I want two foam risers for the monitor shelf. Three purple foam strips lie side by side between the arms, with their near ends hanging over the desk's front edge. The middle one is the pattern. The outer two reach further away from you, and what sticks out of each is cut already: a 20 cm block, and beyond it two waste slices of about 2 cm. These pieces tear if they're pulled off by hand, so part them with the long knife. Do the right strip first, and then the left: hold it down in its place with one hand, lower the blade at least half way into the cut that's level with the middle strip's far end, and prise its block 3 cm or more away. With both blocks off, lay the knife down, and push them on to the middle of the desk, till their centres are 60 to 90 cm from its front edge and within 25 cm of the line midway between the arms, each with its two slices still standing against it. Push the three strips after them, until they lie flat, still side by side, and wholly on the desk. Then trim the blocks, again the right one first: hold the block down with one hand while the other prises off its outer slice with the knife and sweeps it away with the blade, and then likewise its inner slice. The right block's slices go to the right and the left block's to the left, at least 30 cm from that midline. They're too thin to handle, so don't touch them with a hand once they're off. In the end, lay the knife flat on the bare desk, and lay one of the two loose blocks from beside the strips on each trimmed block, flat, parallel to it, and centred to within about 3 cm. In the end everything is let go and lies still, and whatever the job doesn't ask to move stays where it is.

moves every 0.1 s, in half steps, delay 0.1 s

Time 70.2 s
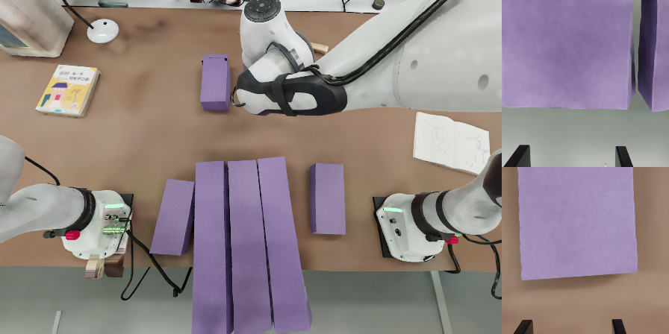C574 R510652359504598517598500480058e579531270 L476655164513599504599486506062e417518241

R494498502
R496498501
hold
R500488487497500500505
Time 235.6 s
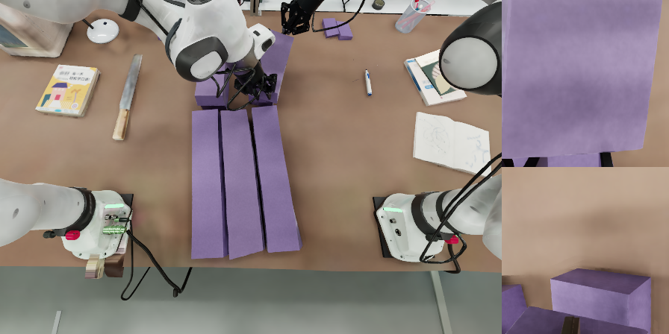C574 R531638421451587498586548485000e595544312 L514642359538592509592464483039e401524306

R447558516492496506500 L511528544494496492500
R455548497491496505500 L518522527495496494500
R459532489492496503500 L520512520498496494500
R463516488492496503500 L523498520499496493500
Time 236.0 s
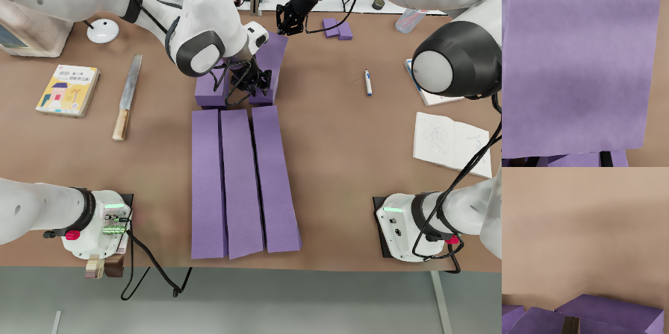C574 R528645424451587498586549485000e594552316 L513647362538592506592463484039e400526309

R466506489494496505500 L522490521501496494500
R469506489494498505500 L520486522502496493500
R470508488492498503500 L519488521501496494500
R473512485492498503500 L516490521501496494500
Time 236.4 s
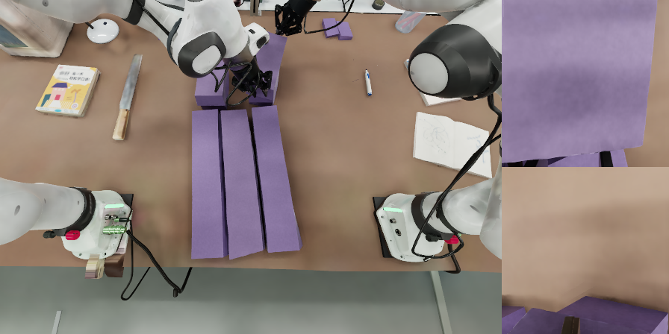C574 R527644425450587498586549485000e594553317 L514646362539592506591463484039e401527310

R475512484492496503500 L515490519501496494500
R477512483492496503500 L515492519501496494500
R477512483492496503500 L515490519501496494500
R477512483492496503500 L515490519501496494500
R474520482492496503500 L513496517501496494500
R473530481492496503500 L514500515501496494500
R470540480492496503500 L515504513501496494500
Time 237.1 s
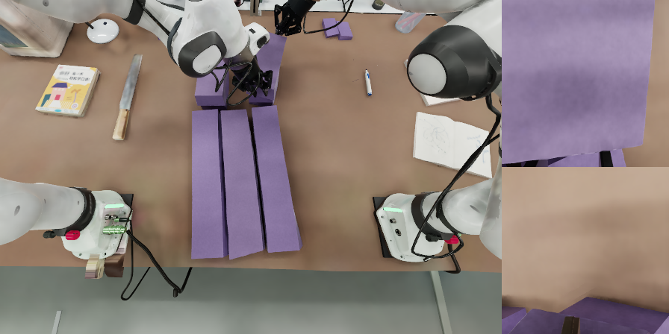C574 R527645425450587498586549485000e594553317 L514647362539592506591463484039e401527310

R468546479492496503500 L514506512501496494500
R468546482494496502500 L515508513501496494500
R468544482495496504500 L514508515502496493500
R469540486 L513508517502496493500
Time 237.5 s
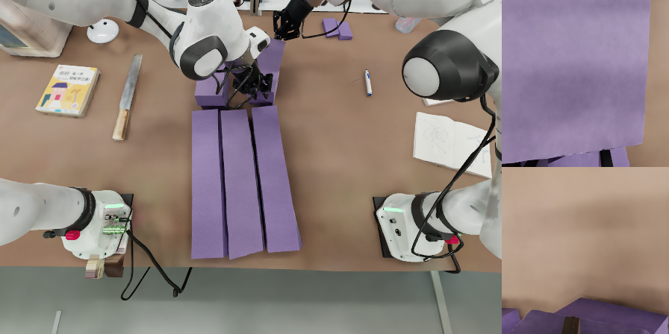C574 R526649424450587497586549484000e593555318 L514649361538592505591463484039e402528311

R469538486496496505500 L513510520502496493500
R472528486496496505500 L510506520504496495500
R473524485497496502500 L510502520504496495500
R476520486497496502500 L510498520504496495500
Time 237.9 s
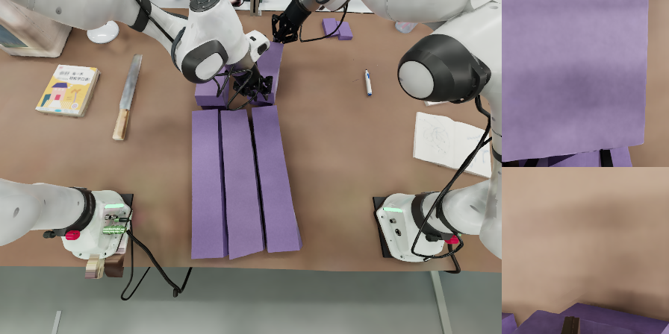C574 R525652424450587497586549483000e593557318 L514651360539592505591462484039e402529311

R475518484497494502500 L510494520504496495500
R476518486497494502500 L510494520504496495500
R476518486497496502500 L510494520504496495500
R476518486497496502500 L510494520504496495500
R478518484497496502500 L510494520504496495500
R481516495497496502500 L509494511504496495500
R482514503497496502500 L507494502504496495500
R485510517497496502500 L504494492504496495500
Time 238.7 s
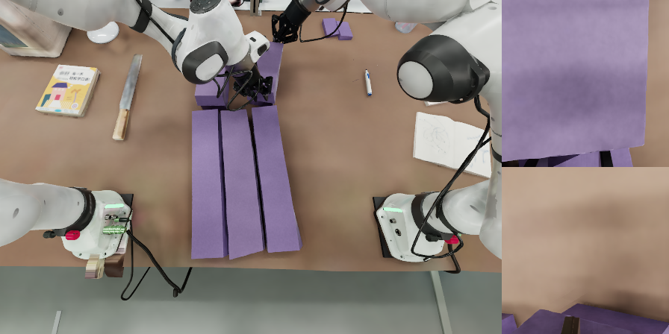C574 R525652424450586497586549484000e593558319 L514651361539592505591462484039e403529311

R490504526497496502500 L501492482502496496500
R492492529 L496482475
R496478534 L491472469
R495456529 L488446469
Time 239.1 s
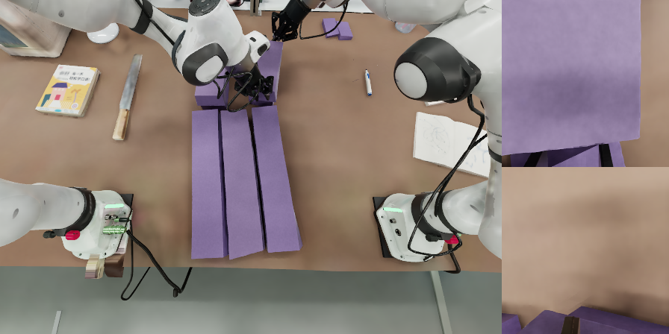C574 R525650427449586495585550484000e595560321 L516650361541591507590460483039e403529311

R497438522 L487424467
R498440517 L484418467
R503444510 L477424467495496504500
R520454503499498493514 L471432459495496504508
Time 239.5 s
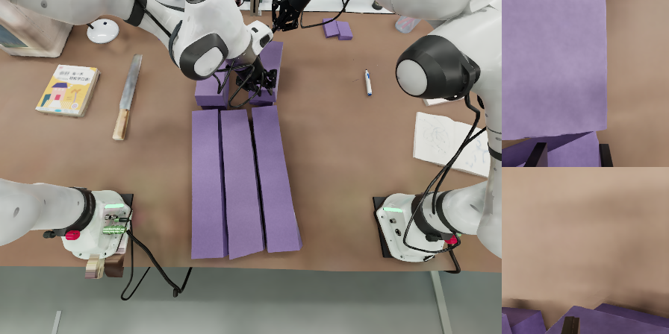C574 R523641429446584495583553484000e596560322 L518640360543590508590459483039e401525307

R538462496499498493510 L466438450495496504508
R558460490501498492527 L465424431495498504523
R575456485501500492515 L460408419496498505516
R586452477499498493533 L459410421498498507522
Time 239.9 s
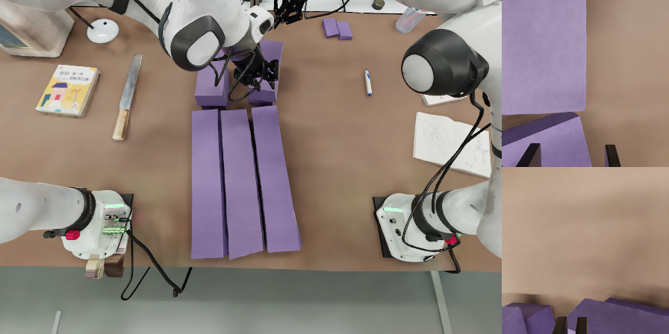C574 R527635431446584496584552484023e598556321 L517630356544590507589458485061e397519301

R590446469499496493521 L455418426499498508510
R591446465499496493533 L457450445499498508507
R590446463499496493520 L461478462499500506500
R583454464498496494526 L468500474
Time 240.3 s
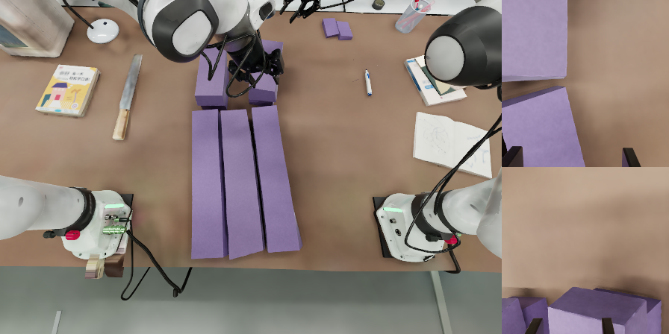C574 R536627430447585496584552483050e601549319 L516619350543590508590459484070e394514293

R573462464499496496514 L473510481
R552480470501496494510 L478510482
R536494475501496494500 L484506479
R524504479499494493500 L487502483
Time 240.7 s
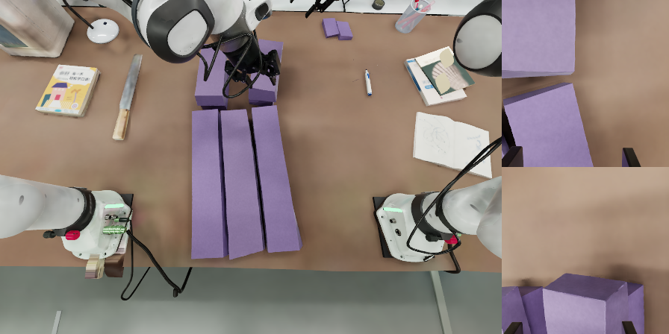C574 R545620427446584496583552483070e603541315 L513620348542591507590460485070e393512291

R518508484501494492500 L490498487
R515508486501494492500 L491494495
R514508489502496493500 L494494499
R511504489501496494500 L496496501
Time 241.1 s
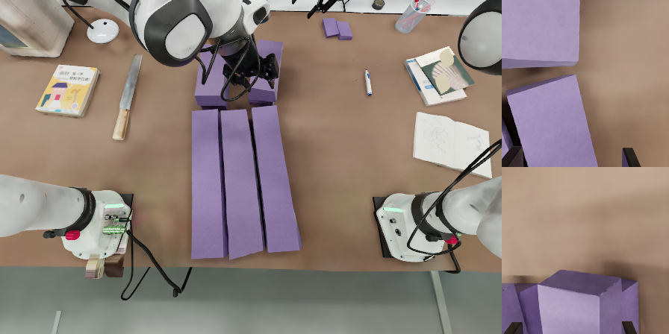C574 R546621426448585495585551484070e604540315 L512619347541591507590460485070e392512289

R507502489
R504498495
R502496499
hold
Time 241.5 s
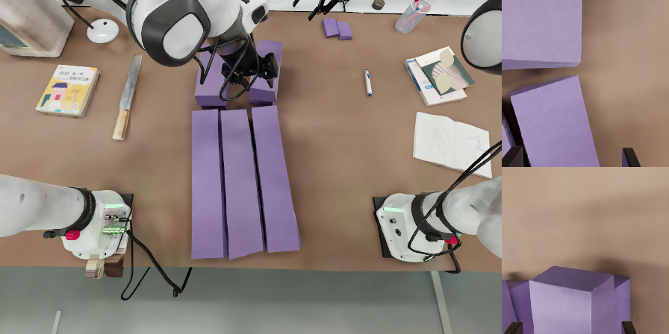C574 R547621425449586494585550485070e604540314 L511619347541591507591460485070e392511288

L503502500
L504502499
L504502499
L504502499
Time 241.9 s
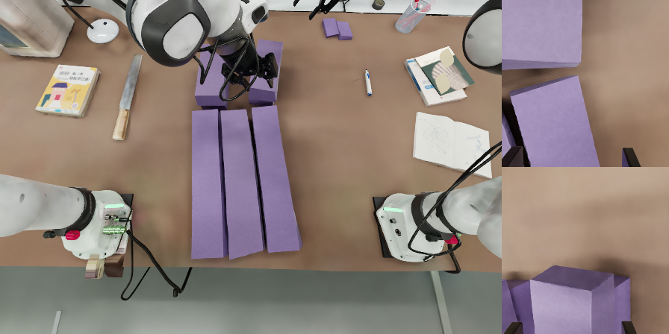C574 R547621425449586494586550485070e604539314 L511619347541591507591460485070e392511289

L504502499
L504502499
L504502499
L504502499
L506500501
L506500501
L506500501
L506500501
L506500501
L506500501
L506500501
L504500502
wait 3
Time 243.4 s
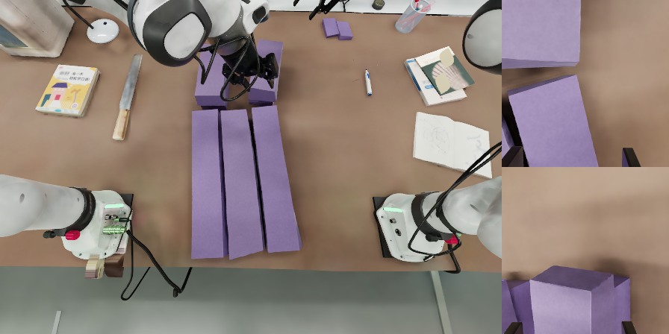C574 R547621425449586494586550485070e604539314 L512619347541591507590460485070e392512289

hold
hold
hold
hold
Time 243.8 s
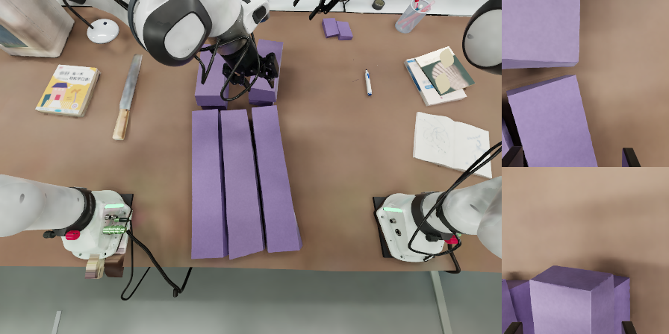C574 R547621425449586494586550485070e604539314 L512619347541591507590460485070e392512289

hold
hold
hold
hold
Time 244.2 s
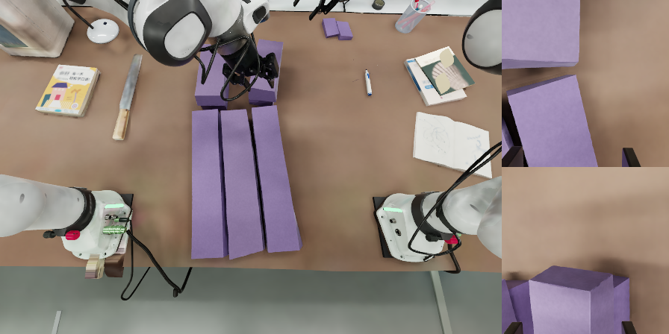C574 R547621425449586494586549485070e604539314 L512619347541591507590460485070e392512289

done
